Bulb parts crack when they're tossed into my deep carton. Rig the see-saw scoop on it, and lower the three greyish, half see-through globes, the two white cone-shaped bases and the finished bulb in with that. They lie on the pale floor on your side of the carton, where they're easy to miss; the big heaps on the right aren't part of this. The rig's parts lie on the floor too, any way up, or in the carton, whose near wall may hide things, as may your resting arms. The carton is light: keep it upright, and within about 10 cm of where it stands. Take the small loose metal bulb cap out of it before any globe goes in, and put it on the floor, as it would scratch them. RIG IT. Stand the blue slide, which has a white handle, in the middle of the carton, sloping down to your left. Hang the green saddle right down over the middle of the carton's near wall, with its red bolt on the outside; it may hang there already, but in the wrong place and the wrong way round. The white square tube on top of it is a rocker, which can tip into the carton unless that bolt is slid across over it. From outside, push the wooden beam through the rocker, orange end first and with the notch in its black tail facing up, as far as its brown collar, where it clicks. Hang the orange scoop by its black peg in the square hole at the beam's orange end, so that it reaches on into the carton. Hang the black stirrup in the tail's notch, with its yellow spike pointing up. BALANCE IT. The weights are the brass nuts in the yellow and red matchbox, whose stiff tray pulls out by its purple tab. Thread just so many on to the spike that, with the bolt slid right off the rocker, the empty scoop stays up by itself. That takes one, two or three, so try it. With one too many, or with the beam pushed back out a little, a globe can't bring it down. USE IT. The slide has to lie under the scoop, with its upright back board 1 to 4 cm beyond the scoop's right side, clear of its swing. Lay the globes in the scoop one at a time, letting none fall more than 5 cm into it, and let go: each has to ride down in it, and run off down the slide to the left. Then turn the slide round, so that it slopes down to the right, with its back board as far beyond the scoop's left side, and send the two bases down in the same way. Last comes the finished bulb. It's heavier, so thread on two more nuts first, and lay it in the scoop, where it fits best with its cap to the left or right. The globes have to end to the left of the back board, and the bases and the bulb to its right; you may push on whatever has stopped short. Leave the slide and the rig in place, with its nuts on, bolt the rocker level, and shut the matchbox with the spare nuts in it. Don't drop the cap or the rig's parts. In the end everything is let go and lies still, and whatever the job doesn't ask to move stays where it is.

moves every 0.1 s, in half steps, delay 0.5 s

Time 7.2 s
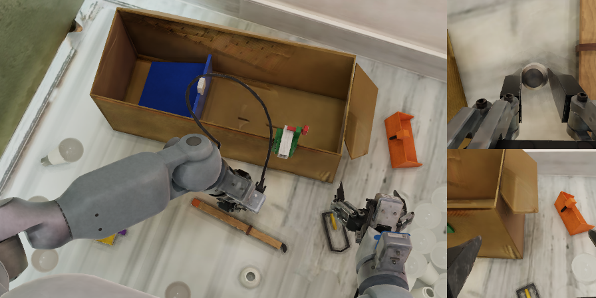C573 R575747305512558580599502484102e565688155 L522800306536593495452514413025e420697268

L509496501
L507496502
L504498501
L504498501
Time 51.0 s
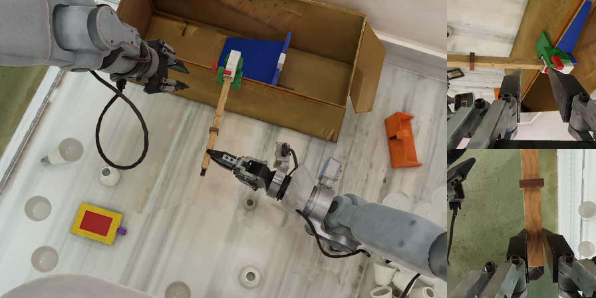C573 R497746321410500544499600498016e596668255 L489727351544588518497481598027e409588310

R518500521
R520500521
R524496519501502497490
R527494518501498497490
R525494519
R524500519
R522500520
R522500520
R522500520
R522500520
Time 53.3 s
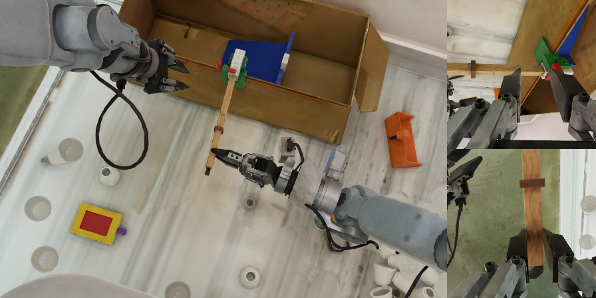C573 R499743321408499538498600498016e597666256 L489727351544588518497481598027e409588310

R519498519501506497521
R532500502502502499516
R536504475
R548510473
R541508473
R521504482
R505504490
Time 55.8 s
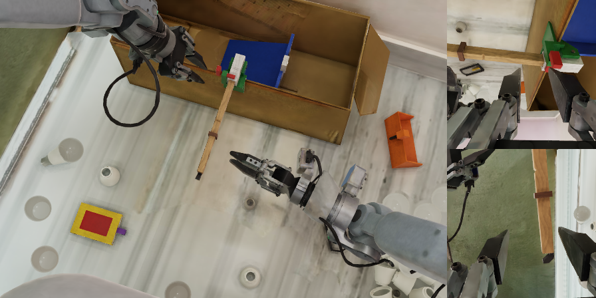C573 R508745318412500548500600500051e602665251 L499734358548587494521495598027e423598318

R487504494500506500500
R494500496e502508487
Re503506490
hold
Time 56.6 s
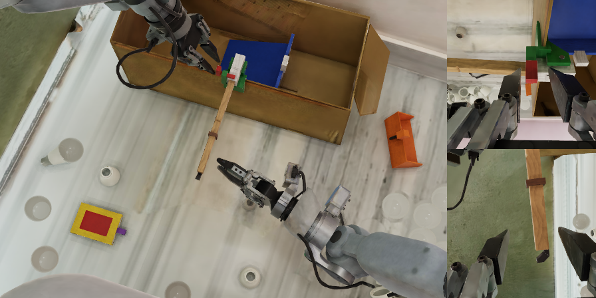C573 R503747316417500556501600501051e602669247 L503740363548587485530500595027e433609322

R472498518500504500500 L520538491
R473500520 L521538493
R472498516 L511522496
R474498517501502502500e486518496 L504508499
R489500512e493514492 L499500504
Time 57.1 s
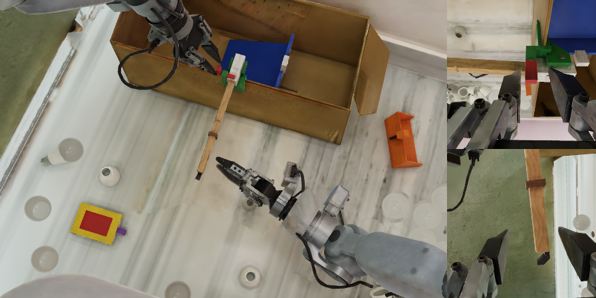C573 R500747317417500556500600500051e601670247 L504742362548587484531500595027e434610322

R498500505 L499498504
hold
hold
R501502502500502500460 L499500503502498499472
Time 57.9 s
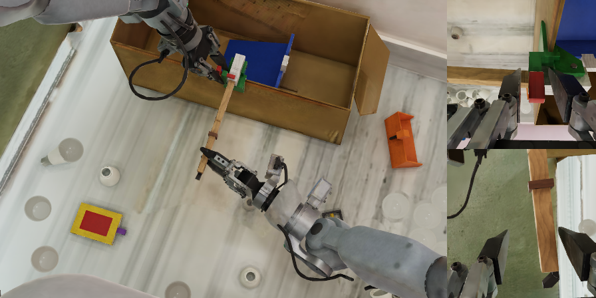C573 R494747321419500559500600500051e598673248 L507747361547587484531501595027e437614323

R500500500500500500491 L498500501500500500488
R500500500500500500491
hold
hold
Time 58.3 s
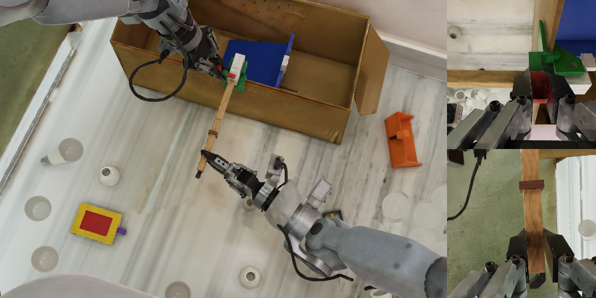C573 R494747321419500559500600500016e598673248 L507747361548586485530500595012e436614323

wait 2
R504500499500498500490
R508500497500496500490 L499500498
R508500497 L497500491
R506500498 L496500482
R504502501 L495502479
R504502501 L495502474
R505502502 L495502472
R503502503 L494502470
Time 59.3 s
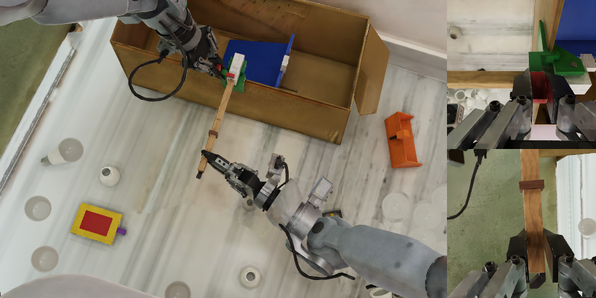C573 R495747321418500557500600500016e598672248 L507747361548586485530499595012e436613323

R503502501 L494502470
R503502501 L494502470
L494502470
Re503504490 L495502468
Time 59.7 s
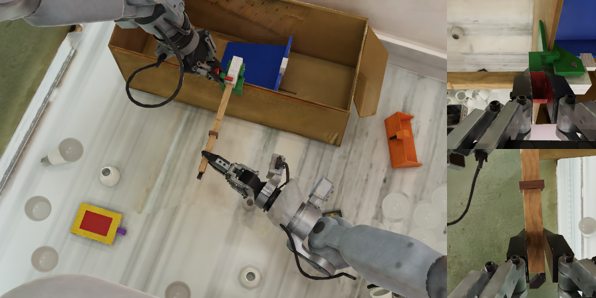C573 R495746321418499557499600500016e598672248 L506747359548586486529499596012e434612323

Re503504490 L495502468
L496502470
L494502470
L494502470
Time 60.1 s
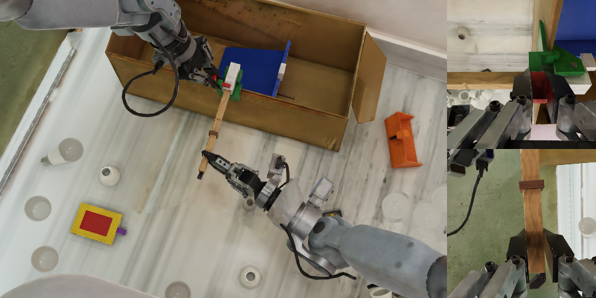C573 R495746321418500557499600500016e598672248 L504747355548586486529499596012e432610322

L494502470
L495502468
L495502468
L495502468
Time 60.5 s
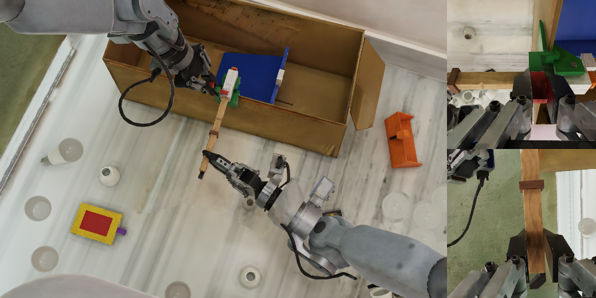C573 R495746321418500557500600500016e599673247 L503747351548586486529499596012e430608322

L496500470
L496500470e502488499
L496500470e504488499
L495502468
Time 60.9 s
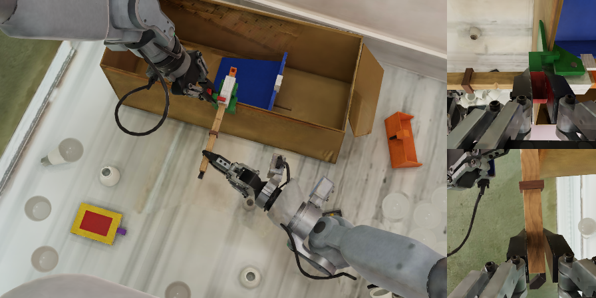C573 R495747321418500557500600500016e599673247 L502747347548587486529499596012e429607321

L495502468
L495502466
L495500466
L495502466
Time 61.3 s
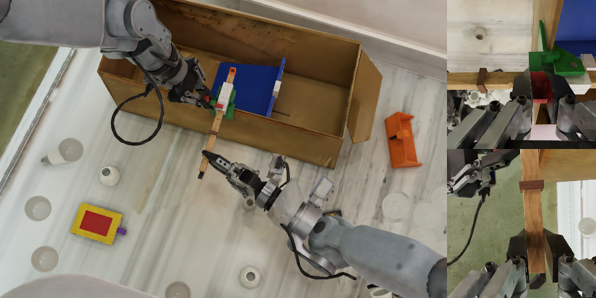C573 R495746321418500557500600500016e599673247 L501747344548587487529499596012e428605321

L495502468
L496502470
L496502470
L496500470
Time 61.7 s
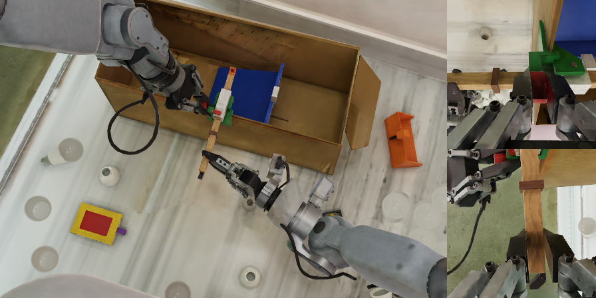C573 R495746321418500557500600500016e599673247 L500747340548587487529499596012e427604320

L496500470
L498502475
L499502479
L499502485
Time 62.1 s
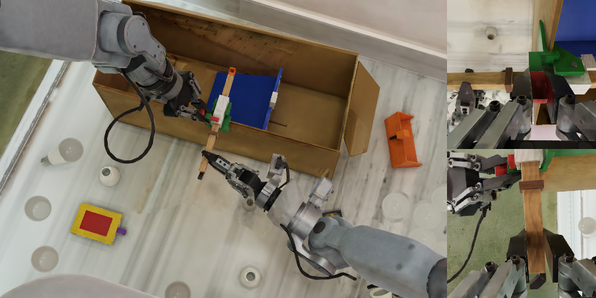C573 R495747321418500557500600500016e599673247 L499747337548587487529499596012e426603320

L499502485
L500500487
L500500487
L500502487
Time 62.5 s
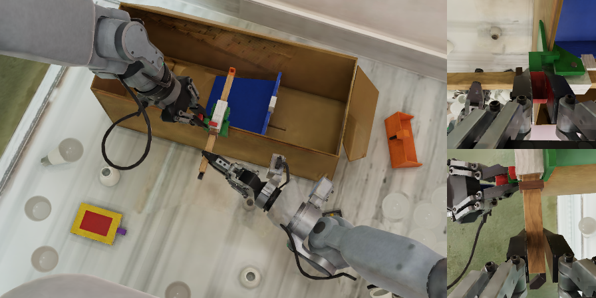C573 R495746321418500557499600500016e599673247 L498747335548587486529499596012e425602320

L500502487
L500500487
R504502507 L500500487
R506502513 L500502487
R508502516 L500502487
R509502520 L502500487
R510502518 L502500487
R508502512 L502500487
R508500510 L504500486
R508500510 L504500486
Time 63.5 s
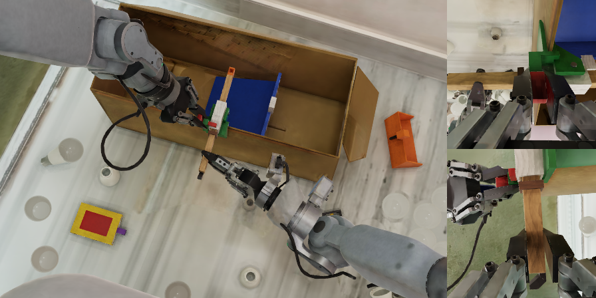C573 R495747321418499557499600500016e598673247 L498747335548587487529499596012e425602320

R508502510 L504500486
R508502510 L504500486
R508500510 L504500486
R508500510 L504500486
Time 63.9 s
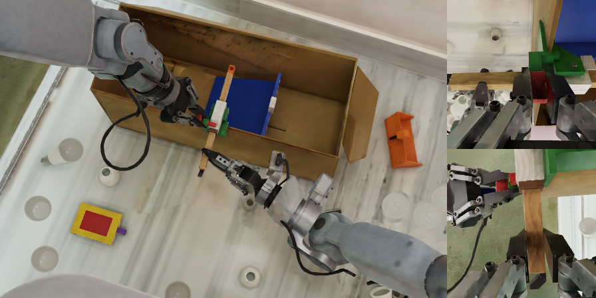C573 R495747322417499556499600500016e598673248 L498747335548587487529499596012e425602320

R504500507501500497521 L501500491498500501516
R501500504500500500521 L501500497500500500516
R517498488501500502516 L491480503500500500514
R529494467 L479460512
R535498460 L476454517
R529496462 L479456512
R511494475 L487474506
R495496487 L497492503
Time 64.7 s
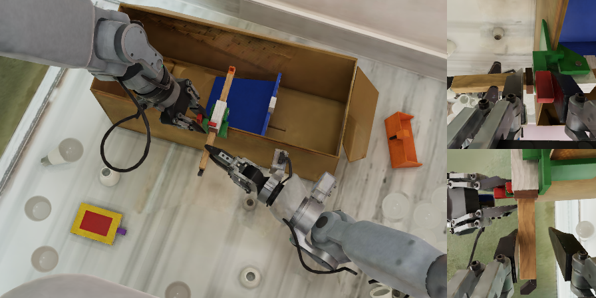C573 R498747323418500558500600500035e599672247 L497746334548587485529500596026e424600319

R489492491
R489492491
R489494493
R491494492
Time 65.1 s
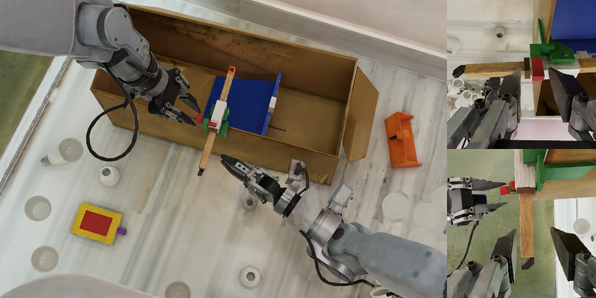C573 R505748318419500558500600500035e603671244 L493738336548587486529499596027e420596317

R492496494
R495498498
hold
hold
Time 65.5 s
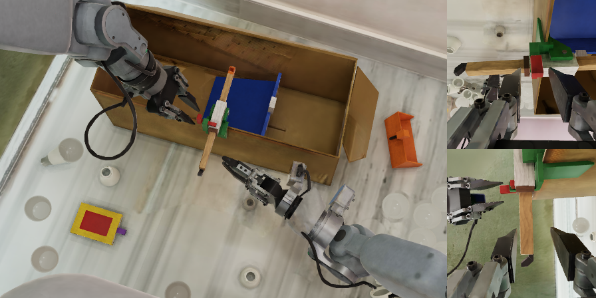C573 R505747317418500558500600500035e603671243 L493738336548587486529499596027e419595316

hold
hold
R500500500500500500489
R500500500500500500489
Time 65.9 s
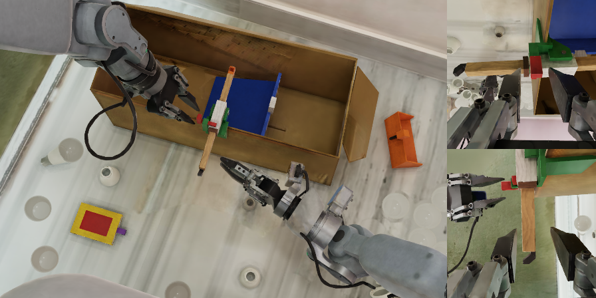C573 R504747317418499557499600500035e603671243 L493738336548587486529499596027e419595316

R500500500500500500492
hold
hold
hold
R501498502499498498500e502494506
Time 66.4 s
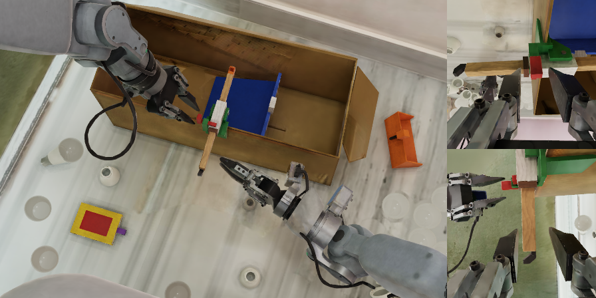C573 R504747317418499557499600500026e603671243 L493738336548587486529499596027e419595316

R501494504500496494500e505478520
R505486509502492487500e509454539
R513484508504488480500e513432555
R529486509502486474500e513412563
R551490508500486468500e513394563
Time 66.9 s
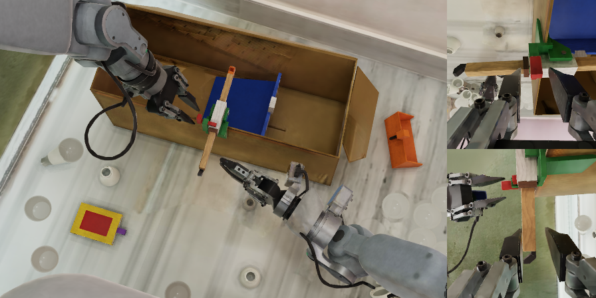C573 R504747316417500556499600499024e603669245 L493738336548587486529499596027e419595316

R575492510500490464500e511382557
R599492512500494462500e510376547
R615490513499498460500e506374536
R623488515500502462500e502382525
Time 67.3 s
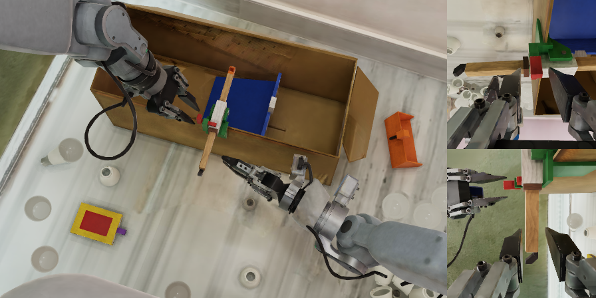C573 R507745318414510551512599501024e605657253 L493738336548587486529499596027e419595316

R614484512499504466500e499398515
R596484507499506473500e498420507
R561486504501504485500e499450503
R525494500500502494500e500480500
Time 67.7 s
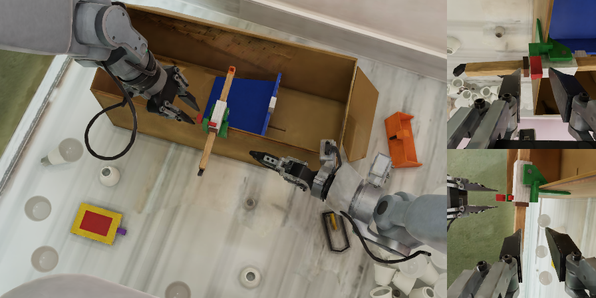C573 R525744320418532547537593501024e607635262 L493738336548587486529499596027e419595317

R504498501
hold
R503498503
hold
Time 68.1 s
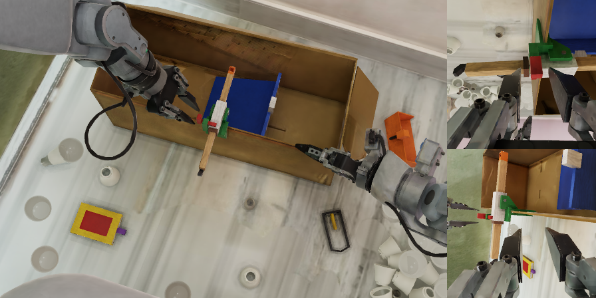C573 R544741322427547549553585499024e607619265 L493738336548587486529499596027e419595317

hold
hold
hold
R520502504499498492500
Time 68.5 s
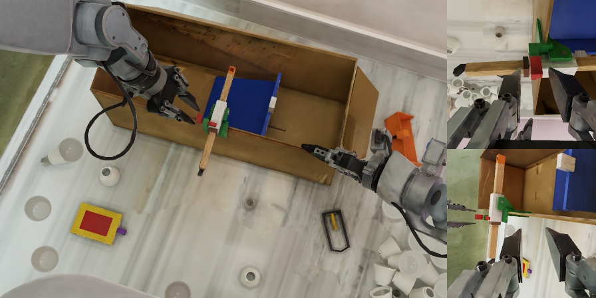C573 R544741322427547549554584499024e607617265 L493738336548587486529499596027e419595317

R538504506499496485500
R579510513500494470500e519464476
R613518516498494456500e521452474
R632516528500496451500
R629524525500492449500
R630542521499492448500
